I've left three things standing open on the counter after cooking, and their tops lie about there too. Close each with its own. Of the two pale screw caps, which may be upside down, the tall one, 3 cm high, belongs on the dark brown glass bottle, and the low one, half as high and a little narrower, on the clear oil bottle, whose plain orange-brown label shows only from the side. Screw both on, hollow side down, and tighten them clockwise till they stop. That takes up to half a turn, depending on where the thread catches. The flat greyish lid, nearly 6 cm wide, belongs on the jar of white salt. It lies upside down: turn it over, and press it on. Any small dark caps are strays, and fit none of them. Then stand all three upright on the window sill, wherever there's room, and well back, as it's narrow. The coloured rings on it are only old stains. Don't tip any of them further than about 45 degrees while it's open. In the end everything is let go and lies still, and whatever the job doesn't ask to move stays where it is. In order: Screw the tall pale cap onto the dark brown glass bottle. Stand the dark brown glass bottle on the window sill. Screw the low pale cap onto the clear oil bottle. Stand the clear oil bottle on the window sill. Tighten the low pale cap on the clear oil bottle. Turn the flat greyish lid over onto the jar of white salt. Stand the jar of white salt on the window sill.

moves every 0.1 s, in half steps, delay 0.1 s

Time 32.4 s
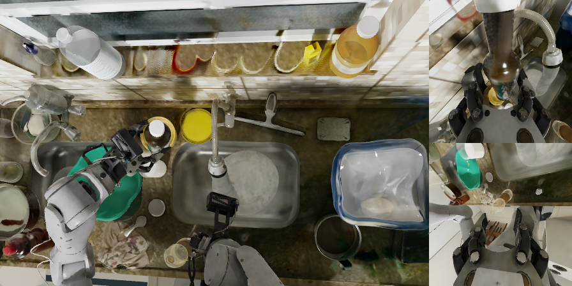C579 R453750214460591509587541473059e524663151 L429735279565543563562518423069e357764194

R520564483496498484500 L525452527492488502490
R521574478496498483500e489504530 L533436527494488499490
R517552484497498488500e497506523 L527452518496492499490
R513550478495496489500 L525454519496492499490e506440525
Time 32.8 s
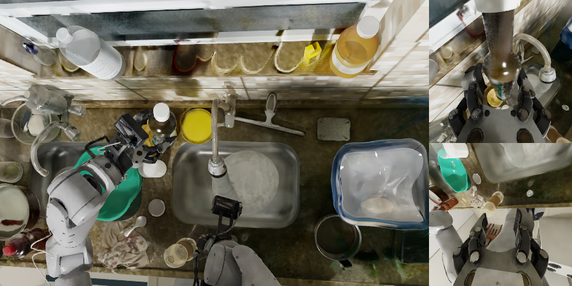C579 R457762211469595507591531474059e521664154 L434725284560546565568513428069e361753202

R518560479497494486500 L529450526494488499490e509428527
R522572472496492484500 L530436530498488500490
R517552477497494488500 L523452519498492499490
R517550477497492488500 L523456519499492496490
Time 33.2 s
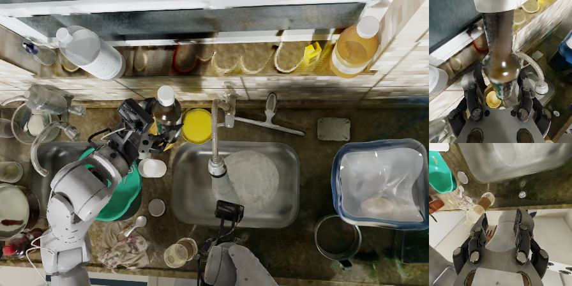C579 R460773207477597505595523477059e518664158 L440715288556548568573510433069e365741207

R521560476497490486500 L525448527499488496490e522440515
R523570468496488483500e481514540 L533438527501486496490e526428514
R517550475497492488500e489512531 L523450519503490497490
R516548471496490491500 L522454521505492497490
